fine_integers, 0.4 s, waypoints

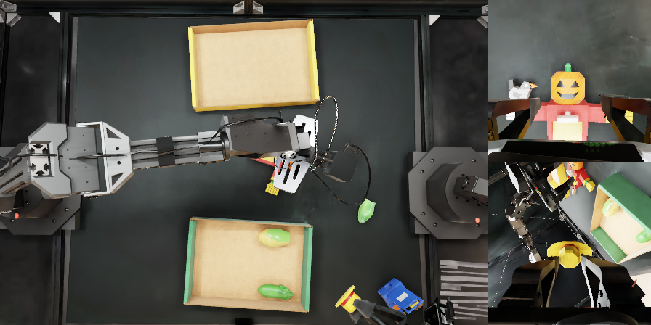R -200 -191 212, 62 73 -30, -56 13 -82, 28. L 65 -108 63, -8 -24 -97, -95 30 0, 61. Camera 1 3 847, 7 0 -100, 1 -100 0
-19973,-19119,21171,-15286,10902,-1179,2840,6522,-10797,6341,17285,-23640,2171,6103

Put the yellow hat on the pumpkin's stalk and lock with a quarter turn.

-19983,-19139,21190,-15304,10882,-1184,1748,6416,-11178,4873,17260,-23653,2195,6156
